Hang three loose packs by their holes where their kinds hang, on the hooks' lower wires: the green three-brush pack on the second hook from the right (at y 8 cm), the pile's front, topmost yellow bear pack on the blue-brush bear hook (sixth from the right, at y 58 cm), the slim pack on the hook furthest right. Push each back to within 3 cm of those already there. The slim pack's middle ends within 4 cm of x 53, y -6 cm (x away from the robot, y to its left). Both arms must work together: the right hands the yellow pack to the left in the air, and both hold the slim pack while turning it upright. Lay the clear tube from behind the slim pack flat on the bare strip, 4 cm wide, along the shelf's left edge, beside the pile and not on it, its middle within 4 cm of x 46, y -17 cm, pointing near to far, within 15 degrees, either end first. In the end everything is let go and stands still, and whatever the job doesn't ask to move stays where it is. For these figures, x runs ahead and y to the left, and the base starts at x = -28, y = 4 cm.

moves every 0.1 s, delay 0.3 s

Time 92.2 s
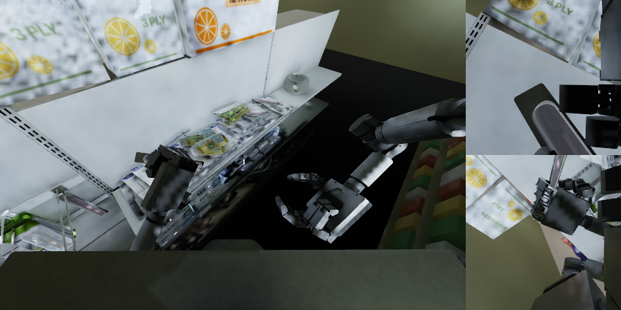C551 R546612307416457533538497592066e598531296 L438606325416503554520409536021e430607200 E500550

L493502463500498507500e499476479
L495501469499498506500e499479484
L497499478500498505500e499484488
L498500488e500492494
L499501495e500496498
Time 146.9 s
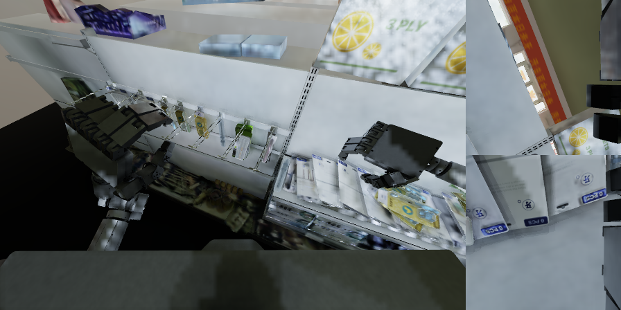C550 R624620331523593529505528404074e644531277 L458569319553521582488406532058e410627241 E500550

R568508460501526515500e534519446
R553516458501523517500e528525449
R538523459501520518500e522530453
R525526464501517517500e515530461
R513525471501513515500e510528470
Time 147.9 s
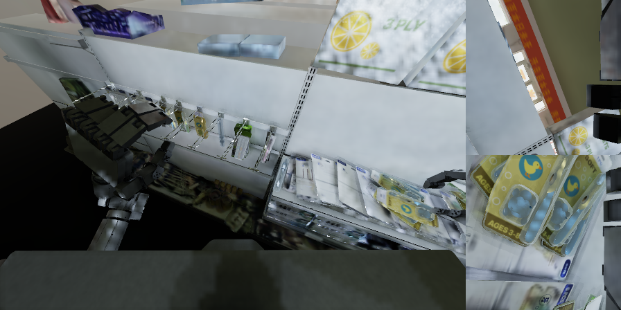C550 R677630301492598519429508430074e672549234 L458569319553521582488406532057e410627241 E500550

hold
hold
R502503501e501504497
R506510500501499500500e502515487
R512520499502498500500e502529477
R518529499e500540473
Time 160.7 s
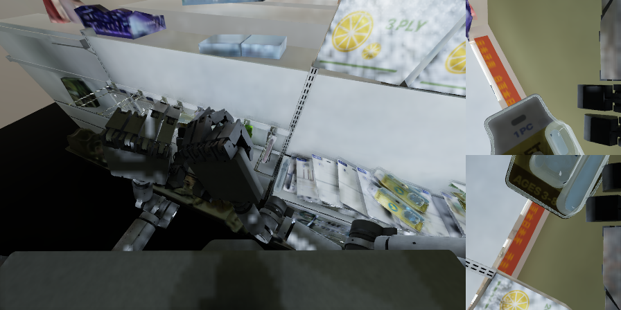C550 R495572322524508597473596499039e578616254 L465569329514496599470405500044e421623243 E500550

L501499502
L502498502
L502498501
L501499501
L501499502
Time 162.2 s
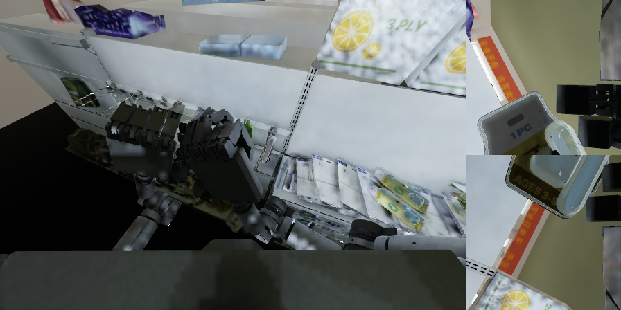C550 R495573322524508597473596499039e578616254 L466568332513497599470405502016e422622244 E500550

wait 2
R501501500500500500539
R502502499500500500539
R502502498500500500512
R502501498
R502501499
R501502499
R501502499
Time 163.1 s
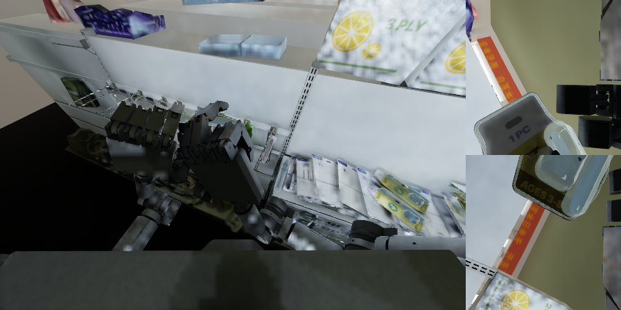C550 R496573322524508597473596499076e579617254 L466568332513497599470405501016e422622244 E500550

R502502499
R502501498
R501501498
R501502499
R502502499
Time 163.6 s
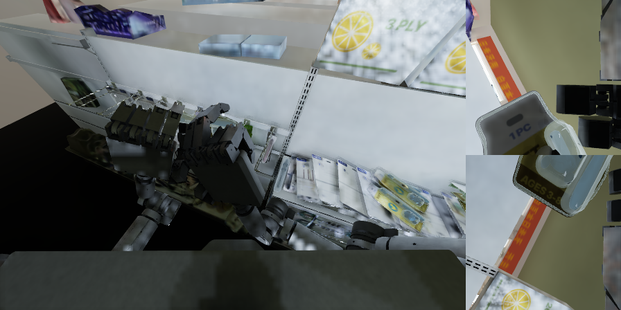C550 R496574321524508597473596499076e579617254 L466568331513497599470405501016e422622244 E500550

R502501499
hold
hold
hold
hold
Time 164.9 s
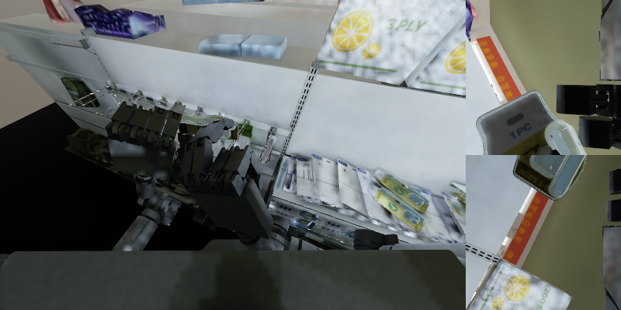C550 R499573306524508597472596499076e584621248 L466568331513497599470405501016e422622244 E500550

hold
L495505500499498501500e498502496
L483520498498493503500e493506484
L471537493496487507500e486510468
L462550486494483512500e480511454
L458555476493482515500e476508444
L461551469494484517500e474502441
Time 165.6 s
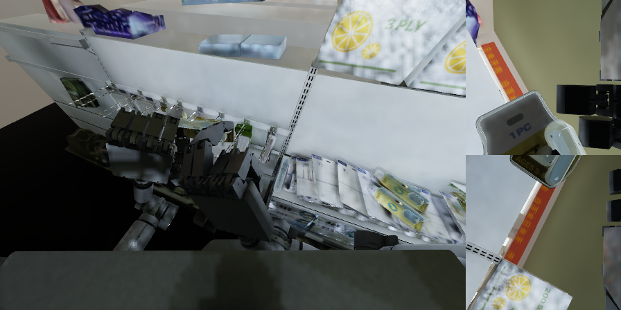C550 R499574305524508597473596499076e584621247 L462573331506500600473404501016e420624239 E500550

L468545463495487519500e474495442
L475534463496490518500e478490447
L483522470497494514500e482489460
L492512481498497508500e489492476
L498505492499499503500e496496491
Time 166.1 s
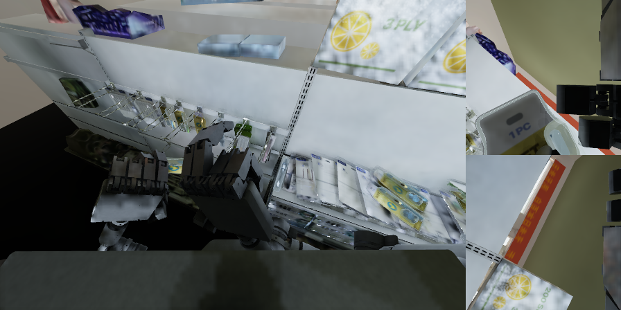C550 R499574305524508597473596499076e584621247 L442598315475505597502400506016e409625212 E500550

hold
hold
hold
hold
L497507500499499503500e497499497
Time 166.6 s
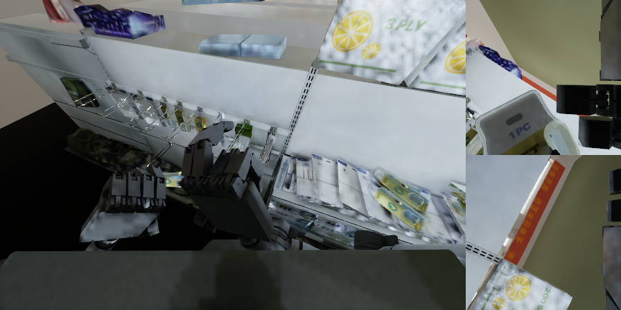C550 R499574305524508597473596499076e584621247 L439602308470505595512401509016e403622200 E500550

L489526496495496510500e486495487
L478547490490494520500e472488475
L468562481488494528500e461481468
L461569472487495534500e453472465
L458566465488498538500e448464467
L458556461491503539500e446458474
L464544461493507536500e448456482
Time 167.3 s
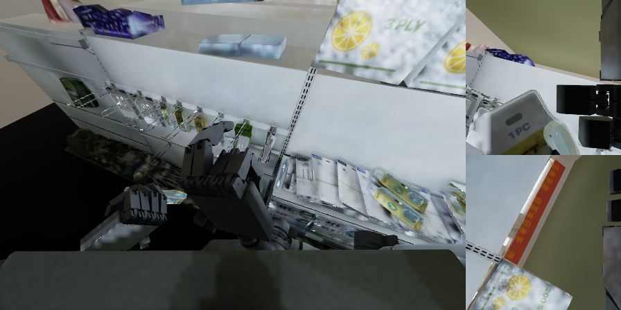C550 R499574305524508597473596499076e584621247 L427624303459506591543413525016e391616191 E500550

L473533465496510532500e453457491
L482521472498511526500e462465498
L491514478499510518500e472473501
L496507488500506510500e484485502
L499502495499502503500e494494501
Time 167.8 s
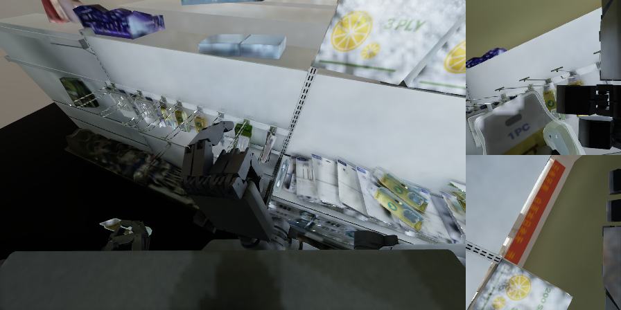C550 R499574305524508597473596499076e584621247 L409649284468492594589462527016e366596180 E500550

hold
hold
hold
hold
B500506494
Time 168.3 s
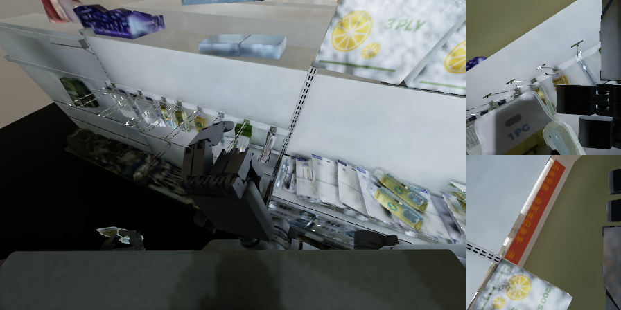C550 R499574305524508597473596499076e584621247 L407651280477489597595475520016e358589181 E500550

B500511489
B500515484
B501519482
B501520480
B501520480
B501520479
B501520479
B500520479
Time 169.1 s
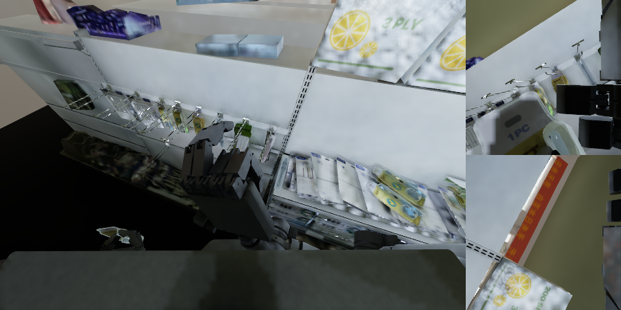C550 R496571310525508597473596499076e580618251 L404648286478489597595475519016e354586187 E500550

B500520479
B500520479
B501520479
B501520479
B501520479
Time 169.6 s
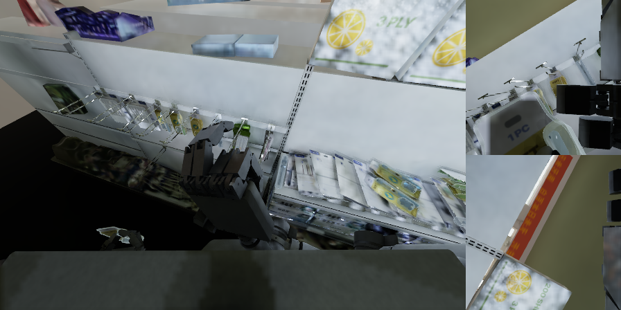C550 R498570310525508596473596499076e582617250 L405648286478489597595475518016e356585187 E500550

B501520479
B500520479
B500520479
B500520479
B501520479
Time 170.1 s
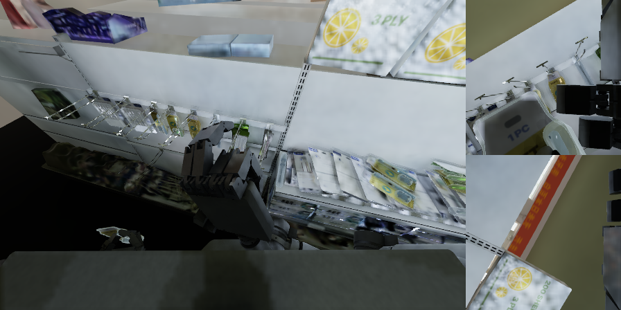C551 R494569308526508596473596499076e578616248 L402647284479489597595475518016e352584186 E500550

B501520479
B501520479
B500520479
B500520480
B500520480
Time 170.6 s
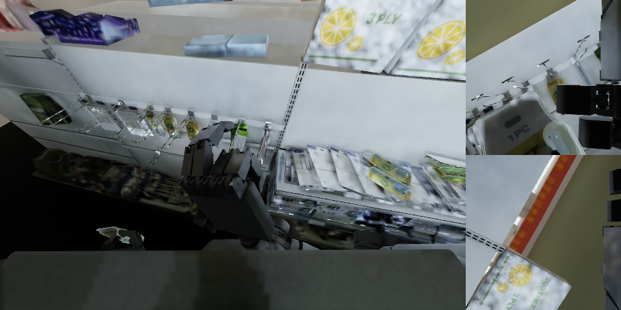C551 R495571309524508597473596499076e580618251 L403649284477489597595475519016e354586185 E500550

B501520480
B501520479
B501520479
B500520479
B500520479
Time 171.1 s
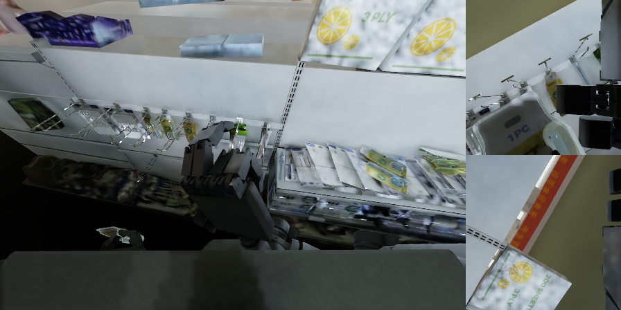C551 R493570305525508596473596499076e578618246 L401648281478489597595475518016e351586183 E500550

B500520479
B500520479
B501520479
B501519479
B501519479
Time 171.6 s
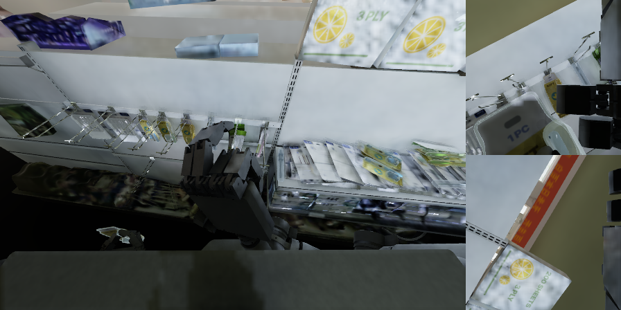C551 R495573307525508596473596499076e580620248 L403650284479489597595475518016e353588185 E500550

B501519479
B500520479
B500520479
B501520479
B501520479
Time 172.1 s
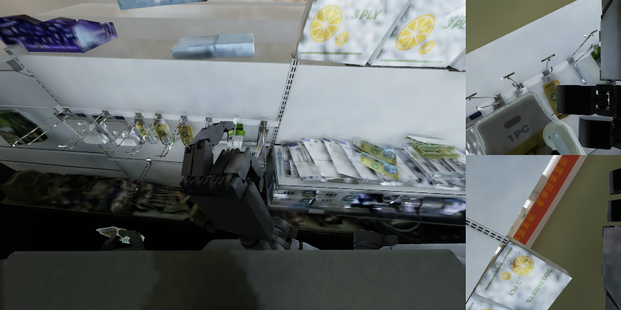C551 R497572309524508597473596499076e582619251 L406650284477489597595475519016e357587185 E500550

B501520479
B501520479
B501520479
B501520480
B502520479
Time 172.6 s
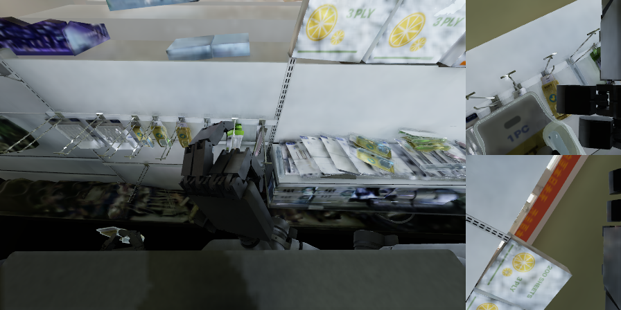C550 R496570309522508597473596498076e583618252 L405648282475489596594475521016e358586182 E500550

B502519479
B502519479
B502519479
B502520479
B502520479
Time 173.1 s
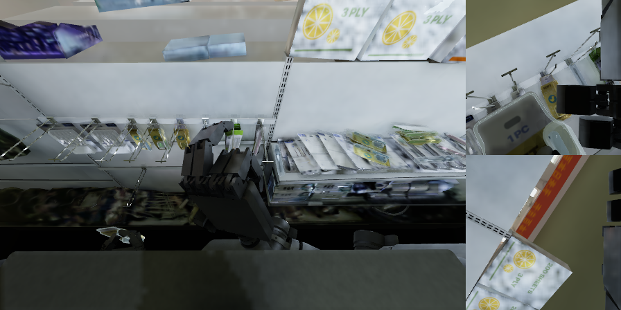C550 R497572311525508596473596499076e582619251 L405649287478489597595475518016e355587188 E500550

B503520479
B503520479
B503520479
B502520479
B502520479
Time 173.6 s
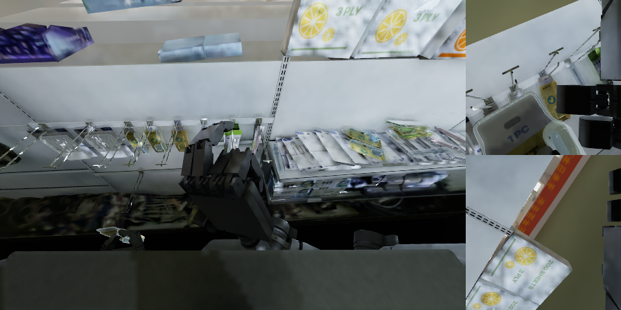C551 R498570311525508597473596499076e583617252 L406647286478489597595475519016e357585187 E500550

B502520479
B502520480
B502520480
B502520480
B502520479
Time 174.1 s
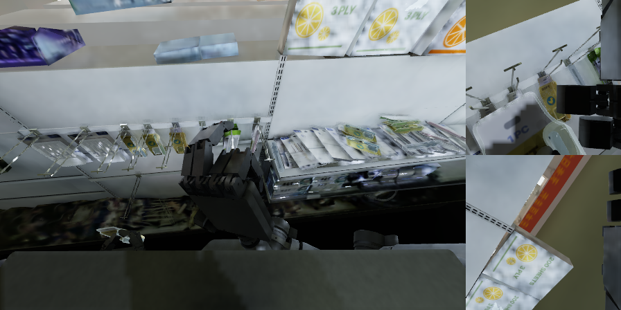C550 R496570311525508596473596499076e580618252 L404648287479489597595475518016e354586189 E500550

B503520479
B503520479
B503520479
B502520479
B502520479
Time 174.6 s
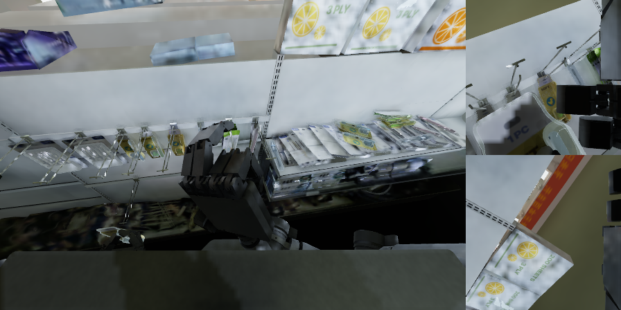C551 R495570313524508597473596499076e580617254 L403647288478489597595475519016e354585189 E500550

B502520479
B502519479
B502520479
B502520479
B502520479
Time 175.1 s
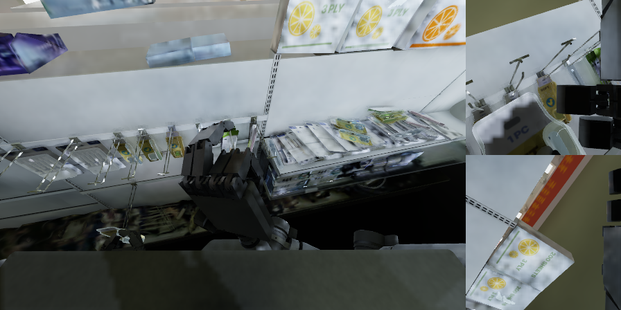C551 R496570308525508597473596499076e581617250 L404648284478489597595475519016e355585186 E500550

B502520479
B502520479
B502520479
B502520479
B502520479
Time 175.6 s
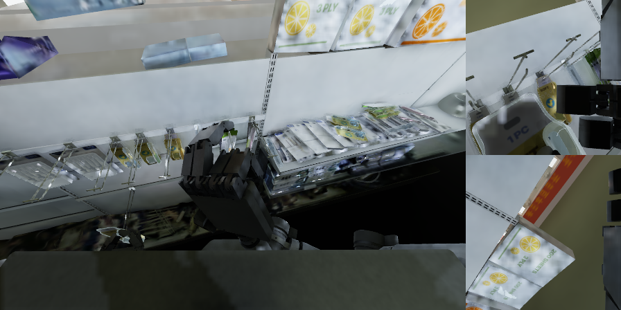C550 R497573308525508596473596499076e582620249 L405650284478489597595475518016e356588186 E500550

B502520479
B503520480
B502515485
B502510490
B501505494
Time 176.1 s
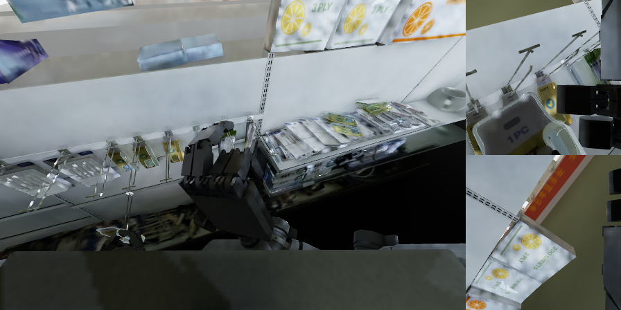C551 R493572308524508597473596499076e578620249 L401650283477489597595475519016e353588184 E500550

hold
hold
hold
hold
L490502509e499507505
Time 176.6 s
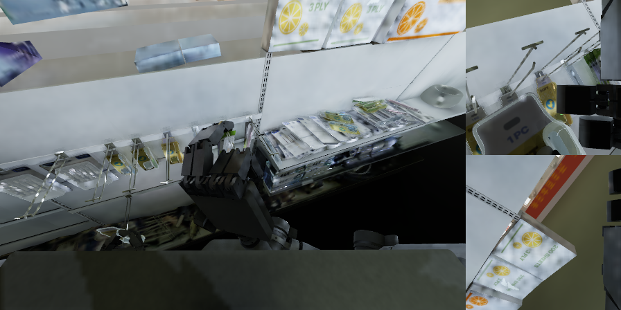C550 R497570310525508597473596499076e582617251 L406647286478489597595475519016e356586188 E500550

L471502527500500501500e496518514
L467499531e495519517
L484497516e498509508
L496500504
hold
hold
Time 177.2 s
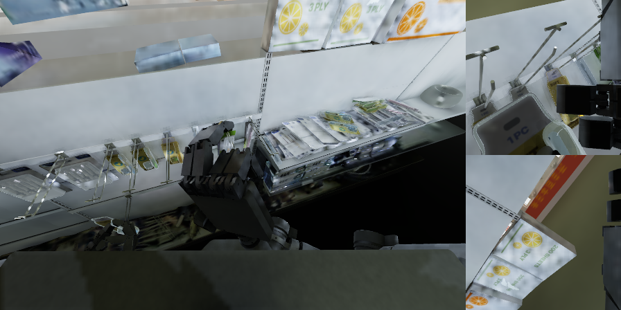C550 R498570310525508597473596499076e582617251 L396647295478488597595476518016e355591192 E500550

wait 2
L500496503e501500499
L501486509e501503501
L501477514500501502500e500506503
L500475514500502503500e500508505
L499478512500501503500e499507506
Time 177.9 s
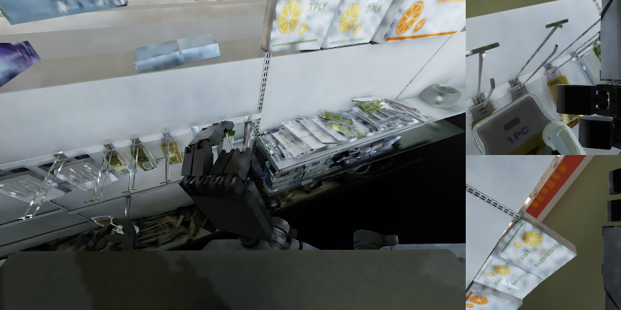C550 R497570310525508597473596499076e582617251 L396647295479489597595476518016e355592193 E500550

L499487507e499504504
L499495503e500502502
hold
hold
hold
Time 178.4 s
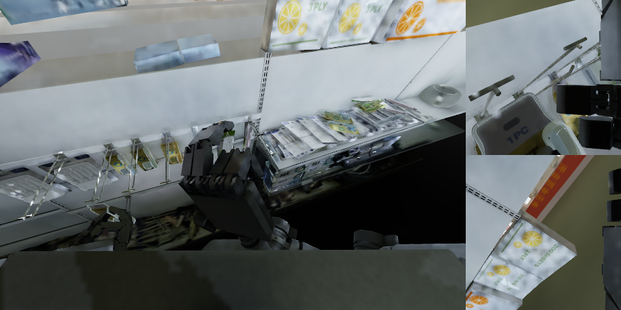C550 R497570310525508597473596499076e582617251 L396637301480489597596479517016e355595195 E500550

hold
L500501504e501506505
L499503513499501501500e505517512
L499502515e506519514
L500500508e503508506
L500499502
hold
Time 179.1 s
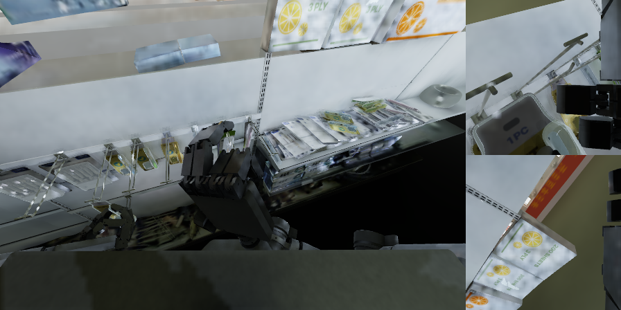C550 R497570310525508597473596499076e582617251 L396637304482489598597480516016e355598197 E500550

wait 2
L499502504e500501502
L497504510e497504509
L496503511e496503509
L498501505e498501504
hold
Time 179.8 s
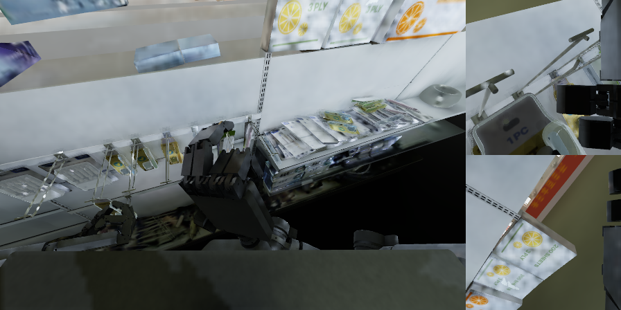C550 R497570310525508597473596499076e582617251 L395638307481489598597480516016e356601200 E500550

hold
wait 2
L499501505501498502500e509508500
L495504514503494505500e524521502
L494503516503493505500e527522504
L497499509501496502500e513511503
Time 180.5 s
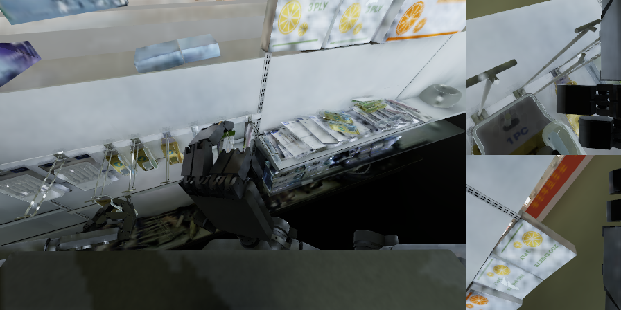C550 R497570310525508597473596499076e582617251 L395638309481489598597480516016e355602202 E500550

L500499502
hold
hold
hold
L499499499500500500531
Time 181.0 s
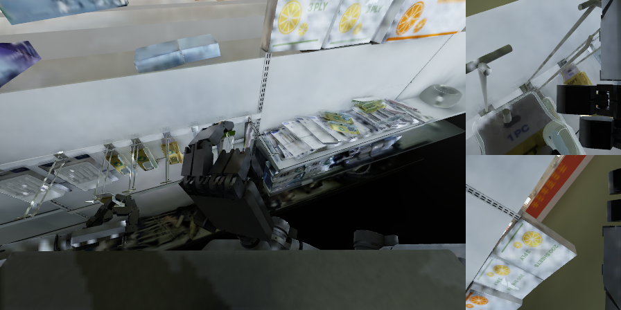C550 R497570310525508597473596499076e582617251 L393640313475486596596485523016e363609203 E500550

L499499498500500500531
L500499498500500500509
L500499498
L500499498
L499499498
L499499498
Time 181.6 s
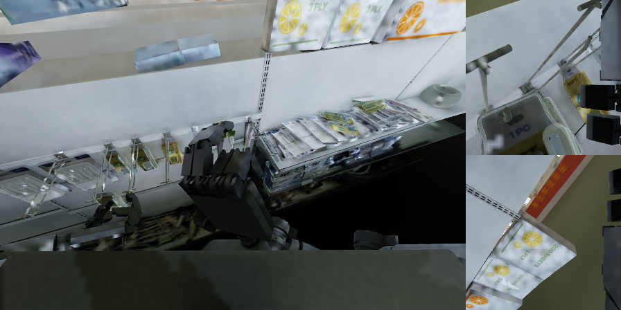C550 R497570310525508597473596499076e582617251 L393640313475486596596486523047e363609203 E500550

L500499498
L500499498
L500499498
L500499498
L500499498
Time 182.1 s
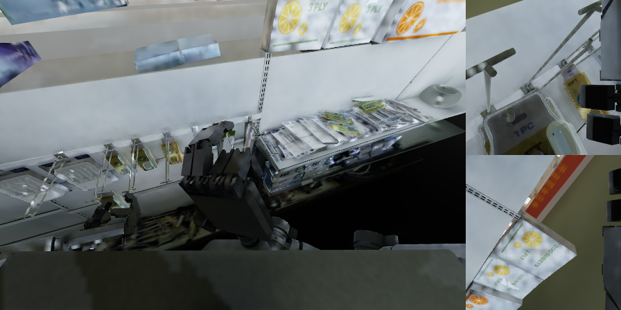C550 R497570310525508597473596499076e582617251 L392639312475486596596486523047e363608202 E500550

hold
hold
hold
hold
L500501500501500500500e501500499
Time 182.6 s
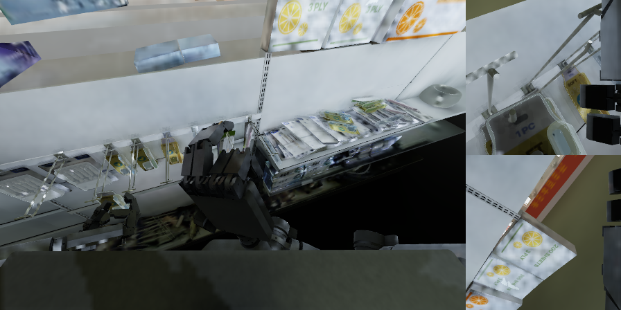C550 R497570310525508597473596499076e582617251 L392639311475486596596486523047e364608201 E500550

L500502500503501498500e503500499
L500503500505502497500e504501498
L501506499507501496500e506501496
L501508498509501495500e508500495
L500510495509501496500e508501496
L500512493508500497500e508500496
L500512493507499498500e507500496
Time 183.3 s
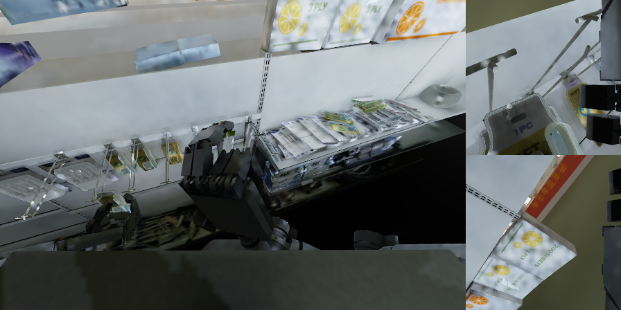C550 R497570310525508597473596499076e582617251 L393640311477478595596481519047e365608200 E500550

L500510493506499498500e505500497
L500507495503499499500e503500499
L500504498e501500499
hold
hold
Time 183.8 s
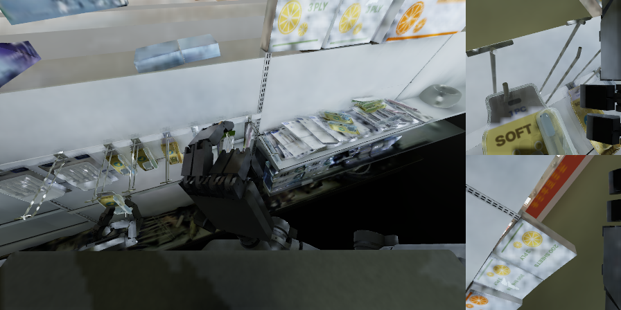C550 R497570310525508597473596499076e582617251 L393645308476465590595473515047e369608198 E500550

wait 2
L500501501501500499500e500501502
L500504501504501498500e500504507
L499507502507501496500e501508512
L498510502508501495500e502510516
L499511502509501495500e502511519
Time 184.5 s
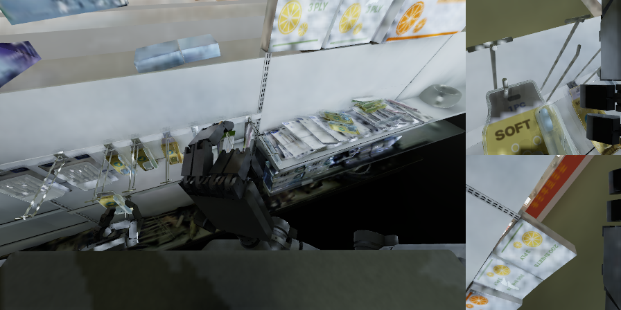C550 R497570310525508597473596499076e582617251 L393646308475464590595471515047e369609199 E500550

L500510501510501496500e502510520
L500509499509500497500e502508518
L499509498507499498500e501506514
L501504499505500499500e500504510
Le500501504
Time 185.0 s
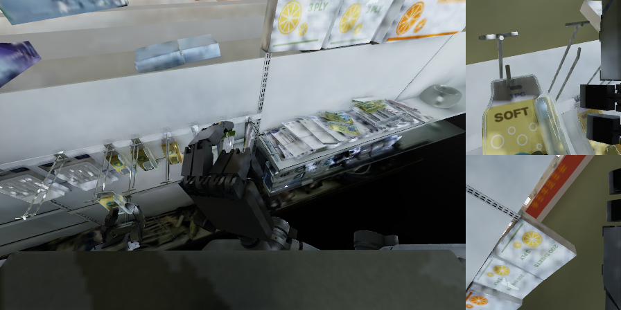C550 R497570310525508597473596499076e582617251 L392651308474451583592462507047e370613207 E500550

hold
hold
hold
hold
L499500502499499502500
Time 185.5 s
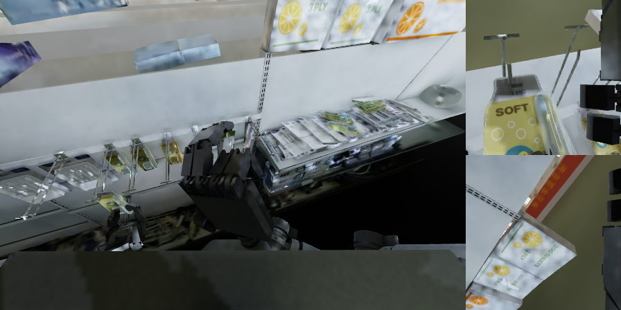C550 R497570310525508597473596499076e582617251 L392652308473446580592460505047e370615211 E500550

L498499504499498504500
L498499504499498504500
L498499504499498504500
L499499503499499504500
L499499503499499503500
L499499503
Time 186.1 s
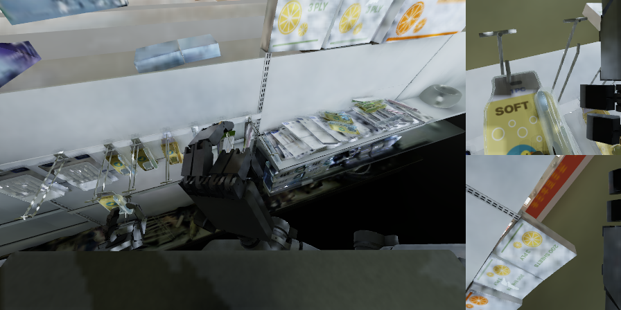C550 R497570310525508597473596499076e582617251 L391652309472447580593465509047e370614209 E500550

L500500502500499501484
L500500502500498501484
L500499502500499501495
L500499502500499501500
L500500502
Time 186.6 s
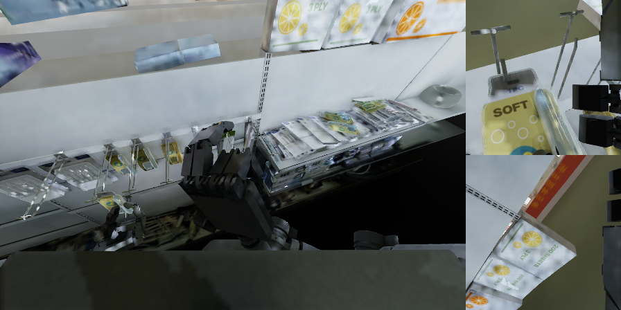C550 R497570310525508597473596499076e582617251 L391652311473446580594469511035e370613207 E500550

L500500502500499501500
L500500503
hold
L500500501500499500483
L500500502500498501483
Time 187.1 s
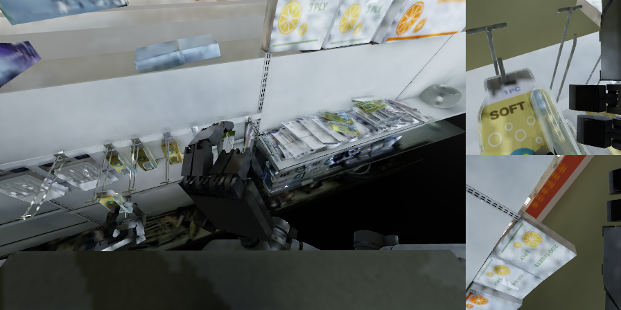C550 R497570310525508597473596499076e582617251 L391652312473446579595471513033e371613206 E500550

L501500502500499500493
L501500502
L501501502500499500500
hold
hold
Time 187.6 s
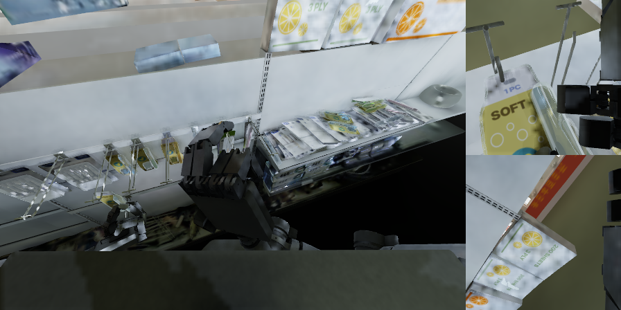C550 R497570310525508597473596499076e582617251 L391652313472445579595471514018e372614206 E500550

hold
hold
L496499514500497497500e501504507
L490497544499491491500e501511526
L487495563498488487500e501514538
L491492552499491489500e501510533
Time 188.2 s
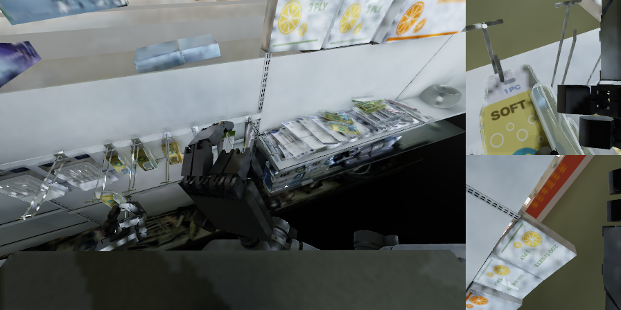C550 R497570310525508597473596499076e582617251 L391652314470446578594471516018e372614208 E500550

L498494523500496496500e501504515
L500498505
hold
hold
hold
